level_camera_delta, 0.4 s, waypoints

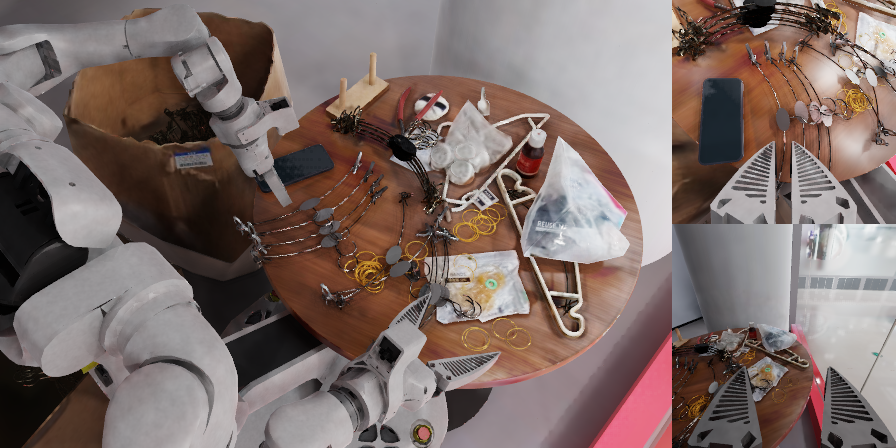R 178 892 466, 69 36 63, 68 -2 -73, 119. L -106 1036 834, 31 95 -3, 36 -14 -92, 22. Camera 1104, 0 80 59, 100 0 0

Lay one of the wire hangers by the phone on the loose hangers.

L509508502494502505499
